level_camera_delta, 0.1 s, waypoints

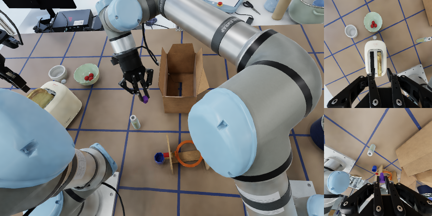R -114 561 371, 24 82 -52, 82 12 56, 21. L -548 489 389, -1 100 0, 89 1 -46, 41. Camera 775, -7 87 49, 100 8 0

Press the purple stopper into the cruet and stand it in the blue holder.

R488529498498506492479 L500500500500500500499
